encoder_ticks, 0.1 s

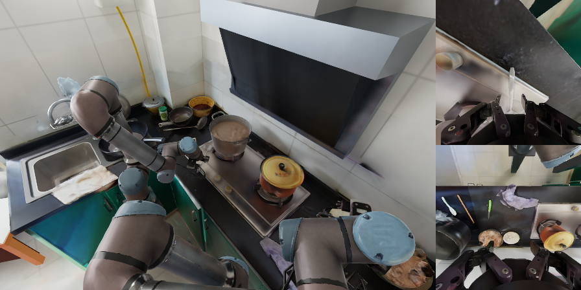R joints 44 -126 111 -95 -71 -42, 371 -421 405, 46 -1 -89, 1 100 0, 87. L joints 54 -97 151 -154 -63 -68, 405 369 56, 40 28 -87, -57 82 0, 52. Camera -48 -361 999, 45 56 -69, 78 -63 0
2545,617,3314,973,1238,1571,87,2663,944,3769,299,1332,1271,52

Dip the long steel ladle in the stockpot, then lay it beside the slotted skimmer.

2545,617,3314,973,1238,1571,87,2665,944,3772,295,1336,1271,52
